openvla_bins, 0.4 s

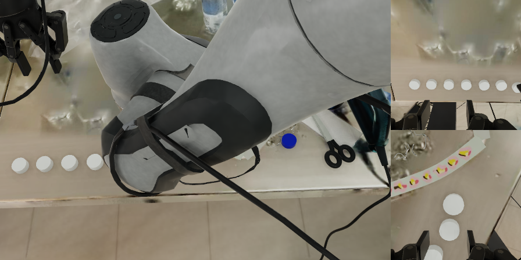R -47 45 731, 11 47 87, 39 79 -47, 52. L -257 -104 654, 10 68 72, 99 -6 -9, 50. Camera 700, -10 -47 -88

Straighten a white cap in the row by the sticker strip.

129 131 134 128 128 128 149 128 128 128 128 128 128 143
